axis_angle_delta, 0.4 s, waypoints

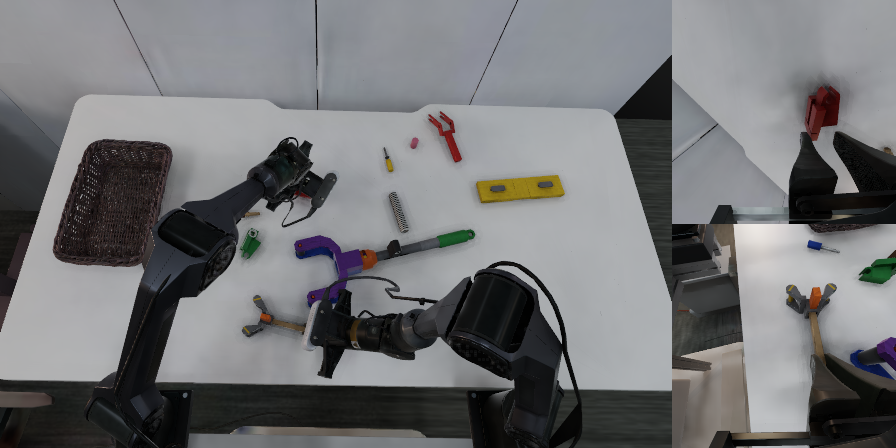R 153 42 24, 17 68 -71, 97 -25 -1, 9. L 487 93 40, 37 8 -92, -82 49 -29, 35. Camera -9 15 903, 41 -3 -91, -1 -100 3

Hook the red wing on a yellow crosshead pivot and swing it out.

right position: 0.0 0.0 0.0; gripper: 0.0
left position: 1.4 -0.2 -1.8; rotation: -0.59 -0.81 -0.06 1.5; gripper: 3.5
